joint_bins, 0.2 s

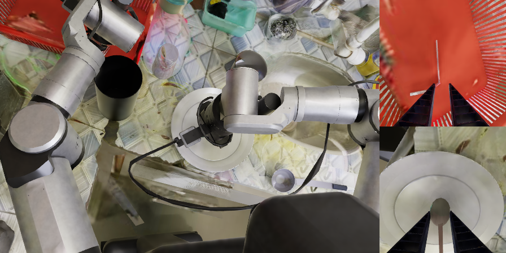R joints -105 -46 95 -105 86 -70 57, 347 -79 41, 0 0 -100, 90 43 0, 35. L joints -81 38 -58 -48 62 65 2, 633 195 59, 48 6 -87, 74 -57 37, 26. Camera 153 196 842, 24 -27 -93, -8 -96 26

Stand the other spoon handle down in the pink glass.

127 128 129 128 128 128 128 70 128 128 128 128 128 128 128 64
